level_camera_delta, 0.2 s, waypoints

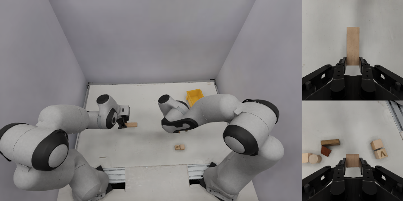R 190 1064 469, 35 93 -13, -28 -3 -96, 28. L -171 1037 490, 23 97 3, 3 2 -100, 28. Camera 1168, 1 84 55, 100 -1 0

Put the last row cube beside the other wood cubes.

R487497467503488499472 L500500500500500500472
